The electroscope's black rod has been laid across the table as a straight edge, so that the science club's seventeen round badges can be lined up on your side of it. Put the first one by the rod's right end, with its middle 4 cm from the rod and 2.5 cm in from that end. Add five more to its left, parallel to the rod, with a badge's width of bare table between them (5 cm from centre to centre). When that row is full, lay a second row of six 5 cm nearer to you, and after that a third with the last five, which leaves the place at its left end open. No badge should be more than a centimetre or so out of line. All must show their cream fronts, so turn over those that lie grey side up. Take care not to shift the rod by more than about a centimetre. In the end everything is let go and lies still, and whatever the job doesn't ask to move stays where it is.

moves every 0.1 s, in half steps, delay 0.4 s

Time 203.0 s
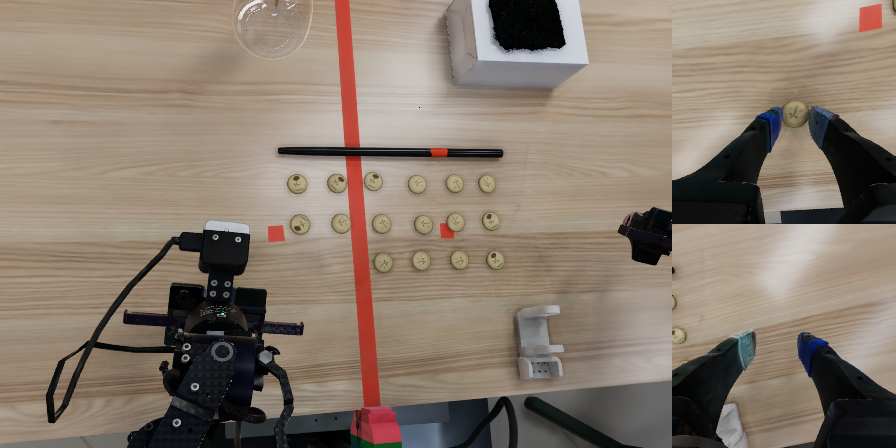C572 R633654288509587548598500483033e636589213 L510668265501592539600502493024e486599201

L582496523502520498490
L582498525502520498490
L578502524502518496490
L572506526502518496490
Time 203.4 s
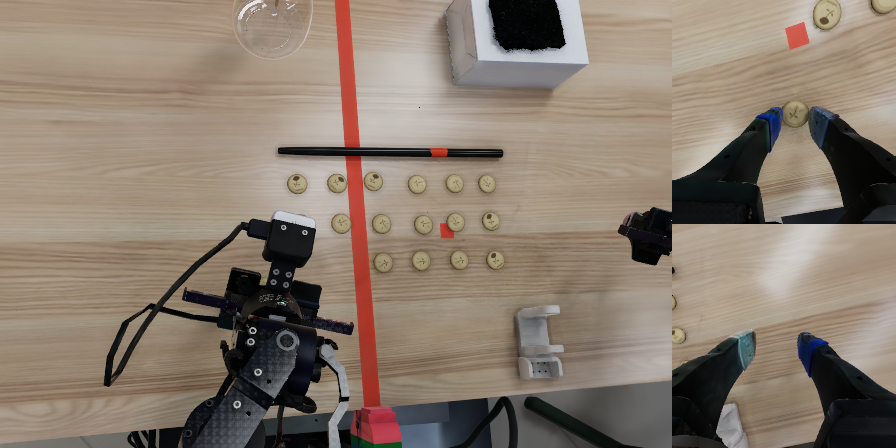C572 R633654288509587548598500483033e636589213 L524668268506592539598502480024e491603206

L562510525502516498490
L556512525504512498490
L544512522504510498490
L535512517502508498490
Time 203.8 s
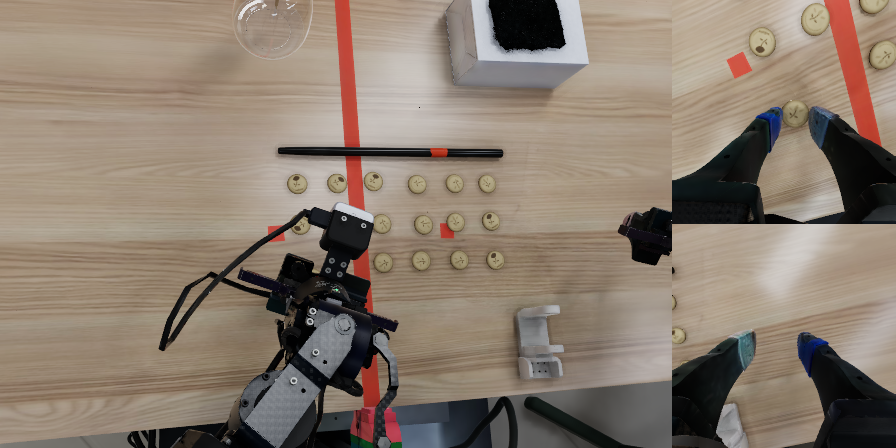C572 R633654288509587548598500483033e636589213 L537669271511592537595501469024e497606212

L521510516
L515508515
L511502511
L510500505
